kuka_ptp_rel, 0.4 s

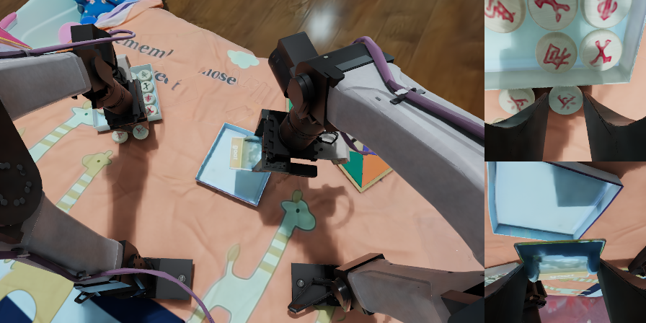R joints 24 88 63 -61 -10 115, 241 -32 135, 0 19 -98, -100 2 0, 70. L joints 11 105 62 -30 -2 -5, 342 271 45, 29 9 -95, 28 -96 -1, 35. Camera 49 -11 601, 35 3 -94, 4 -100 -2

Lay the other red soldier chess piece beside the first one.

R: GRIP(64.5)
L: PTP_REL {A1 -0.04, A2 -0.02, A3 0.09, A4 -0.15, A5 -0.01, A6 -0.03}
L: GRIP(30.5)
